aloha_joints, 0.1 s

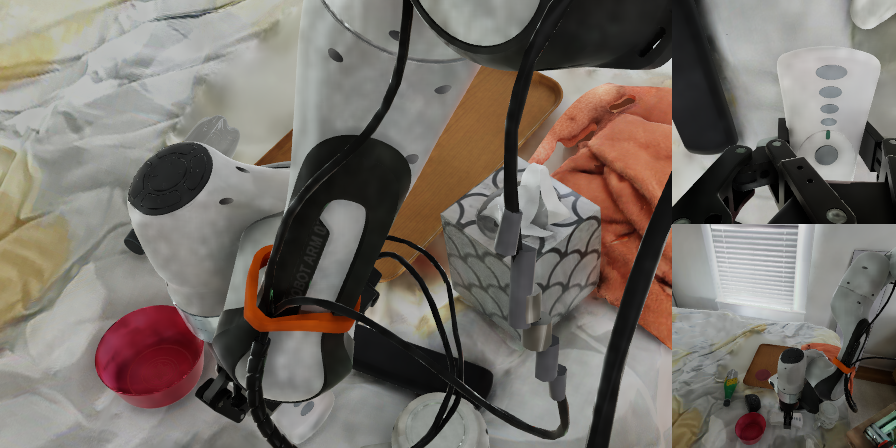R joints 31 44 25 -121 -43 155 31, 268 476 39, -1 1 -100, -85 53 1, 51. Camera -122 205 862, 57 23 -79, 13 -97 -18
[0.534, 0.770, 0.442, -2.105, -0.752, 2.711, 0.546, 0.58]

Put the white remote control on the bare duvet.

[0.534, 0.777, 0.443, -2.099, -0.750, 2.710, 0.542, 0.13]
